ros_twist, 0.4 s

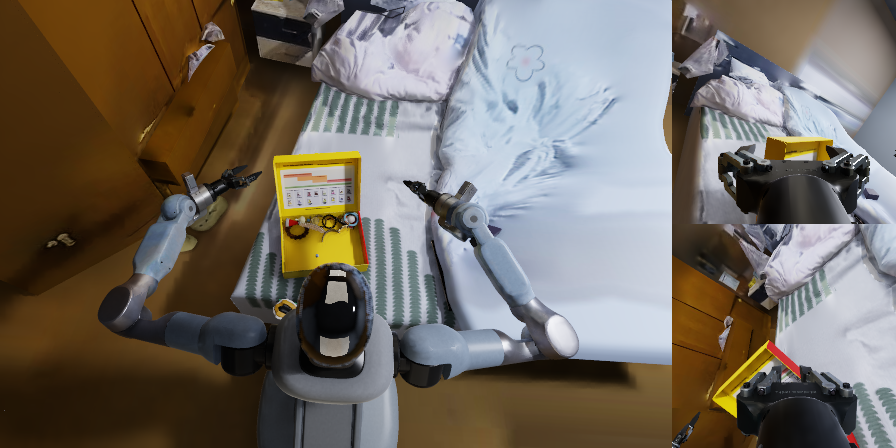R 569 -221 401, 72 45 -52, -10 -69 -72, 27. L 629 314 358, 71 -69 -14, -57 -68 46, 103. Camera -142 2 1398, 48 1 -88, 6 -100 2

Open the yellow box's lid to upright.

finished: true
